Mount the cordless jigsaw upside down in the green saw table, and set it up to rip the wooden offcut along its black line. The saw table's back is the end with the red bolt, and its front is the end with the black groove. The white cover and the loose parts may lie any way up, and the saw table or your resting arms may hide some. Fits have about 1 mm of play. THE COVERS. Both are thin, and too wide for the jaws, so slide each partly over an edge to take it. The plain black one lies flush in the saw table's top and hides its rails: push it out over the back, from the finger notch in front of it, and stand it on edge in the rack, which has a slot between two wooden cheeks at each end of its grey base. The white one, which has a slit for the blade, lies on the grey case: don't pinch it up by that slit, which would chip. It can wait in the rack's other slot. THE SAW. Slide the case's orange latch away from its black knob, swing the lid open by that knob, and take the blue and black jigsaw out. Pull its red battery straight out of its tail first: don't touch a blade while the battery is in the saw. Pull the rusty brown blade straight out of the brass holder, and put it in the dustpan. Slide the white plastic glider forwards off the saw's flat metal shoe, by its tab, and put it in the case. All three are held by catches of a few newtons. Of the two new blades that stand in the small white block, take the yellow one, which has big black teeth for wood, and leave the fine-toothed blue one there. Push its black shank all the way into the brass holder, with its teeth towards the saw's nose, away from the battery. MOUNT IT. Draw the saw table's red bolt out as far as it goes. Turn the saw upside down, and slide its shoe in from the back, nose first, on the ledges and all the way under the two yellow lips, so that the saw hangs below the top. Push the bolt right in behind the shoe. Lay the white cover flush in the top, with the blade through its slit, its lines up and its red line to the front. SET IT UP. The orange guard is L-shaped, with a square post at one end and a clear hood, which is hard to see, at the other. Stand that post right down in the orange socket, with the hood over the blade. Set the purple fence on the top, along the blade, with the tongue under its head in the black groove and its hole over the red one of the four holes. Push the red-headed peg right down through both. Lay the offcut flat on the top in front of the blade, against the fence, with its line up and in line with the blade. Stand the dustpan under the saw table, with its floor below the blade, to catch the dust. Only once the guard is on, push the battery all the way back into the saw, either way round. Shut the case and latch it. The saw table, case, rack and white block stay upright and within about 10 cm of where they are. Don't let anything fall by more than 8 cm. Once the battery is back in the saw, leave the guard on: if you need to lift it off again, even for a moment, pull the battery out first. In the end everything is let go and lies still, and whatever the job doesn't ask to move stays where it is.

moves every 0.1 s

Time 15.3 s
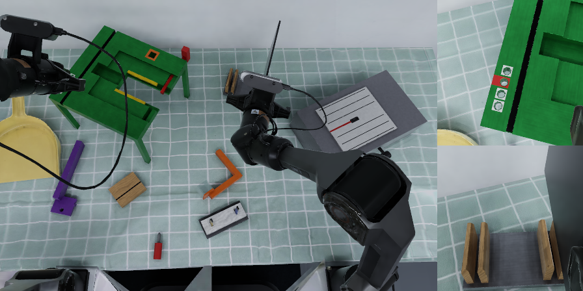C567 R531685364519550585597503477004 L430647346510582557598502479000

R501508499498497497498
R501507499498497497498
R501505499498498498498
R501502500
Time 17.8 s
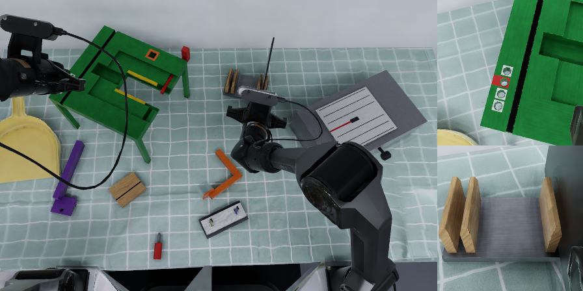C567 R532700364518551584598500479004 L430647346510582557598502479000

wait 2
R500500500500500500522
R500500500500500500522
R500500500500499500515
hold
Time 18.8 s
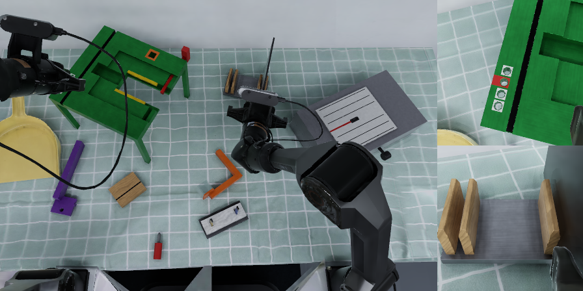C567 R532700364518551584598500480024 L430647346510582557598502479000

R491499474 L519504519501503499530
R483488466501497504500 L535508533502505499521
R475477464502495507500 L546512543502507498500
R469462469504491511500 L556516545502508498500
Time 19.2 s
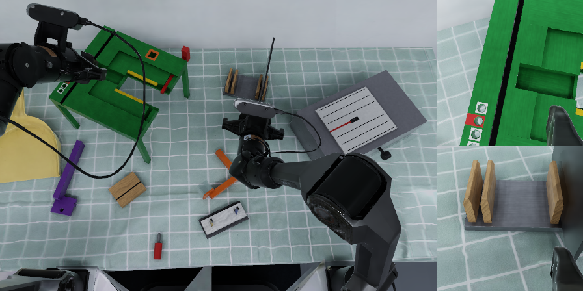C567 R527696354511551585599504485024 L441650356515580558596502473030

R465453473505488513500 L562518544502508498500
R464450472504486514476 L567521539502508497500
R463450470504483515476 L569522535503508497500
R461450471503481516490 L569523529503508497500
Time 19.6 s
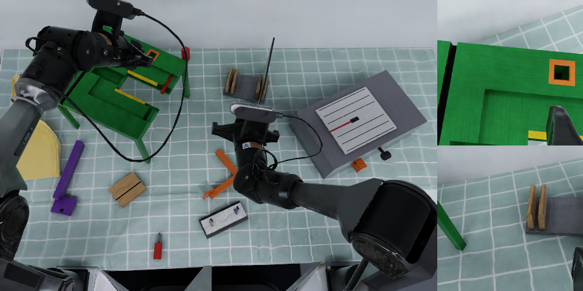C567 R516679346491546588598520500000 L462657368523579557593500464030

R460450474503479517500 L569523524503508497500
R459459498498476516500 L559520517502506498500
R458469519493473515500 L548517512502505498500
R482483538485473507500 L528510507501503499500
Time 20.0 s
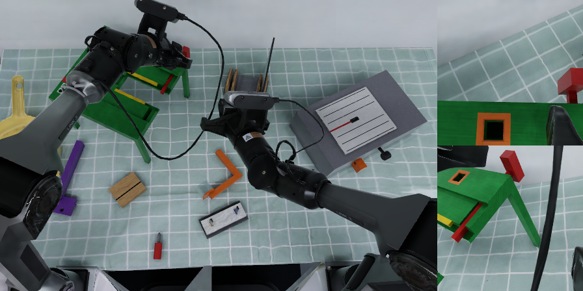C567 R504666346460545580589539523000 L480664373528577557590498457030

R507491546479474499500 L514504505
R535502537476479492500 L506501503
R548506525475483491500 L504500502
R556511511477490489500 L504501502
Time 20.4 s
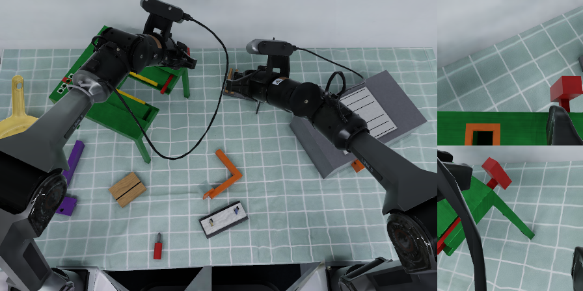C567 R515665359449564557586541530000 L481664374529577557590498457030

R560515504479497487500 L504501502
R563516499480503485500 L503502501
R564515497481506485500 L502502500
R566512495483508485500
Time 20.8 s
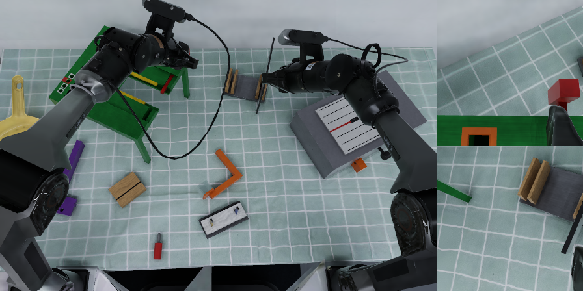C567 R534669359460580544592534521000 L482664374529577557590498456030

R566510493484509485500
R566507491485510484500
R567505490485511484500
R567504490487510483500
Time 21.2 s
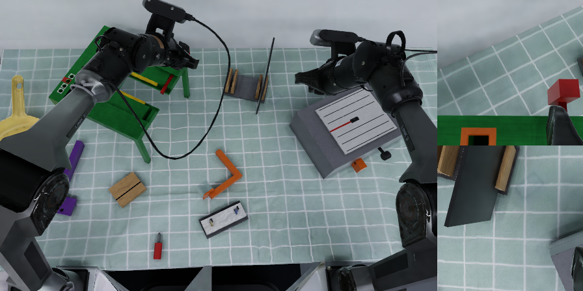C567 R559672356483593532599517505000 L482664374529577557590498456030

R568504490488508482500
R566510494490500480500
R566514499491494479500
R564520505492484478500
